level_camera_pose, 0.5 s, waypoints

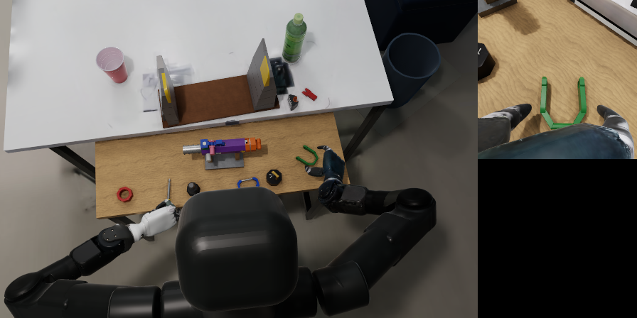R 228 1238 425, -62 67 42, 55 -2 84, 70, tips -19 85 159, -24 171 172, -25 101 110, -42 106 103, -57 111 98. L -240 1222 253, 0 77 63, 100 2 -2, 51, tips 7 87 166, 3 149 183, 26 102 112, 42 102 104, 58 110 101. Camera 1219, -1 95 33, 100 1 0
R557810356438567542555498584070t500500500i500500500m500500500r500500500l500500500 L440806313500577563600502498051t500500500i500500500m500500500r500500500l500500500

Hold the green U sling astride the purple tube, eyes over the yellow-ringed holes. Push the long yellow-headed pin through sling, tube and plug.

R557810356438567542555498584075t500501500 L438810318495575566600509497057t500501500i500499500
